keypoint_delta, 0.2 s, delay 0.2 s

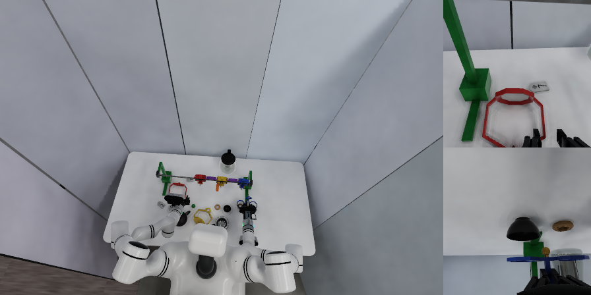R 182 1324 475, 8 43 90, -100 1 8, 7. L -186 1359 522, 9 68 73, 99 0 -12, 24. Camera 1409, 2 84 54, 100 -3 0

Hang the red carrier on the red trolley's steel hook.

R480512521491487506505486504 L500500500
